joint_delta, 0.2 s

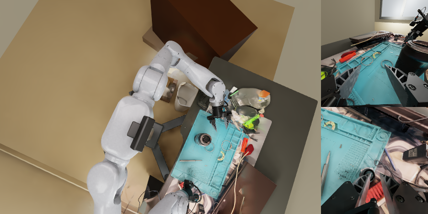R joints 8 -26 -42 -116 109 21 -31, 408 -200 42, 44 16 -88, 34 -94 1, 20. L joints 95 -33 -78 -98 -40 8 -38, 437 195 97, 56 -72 -41, -79 -62 1, 60. Camera 120 14 1039, -7 17 -98, 92 39 0

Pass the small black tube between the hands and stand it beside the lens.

R491492498505495492502501 L500500500500500500500499
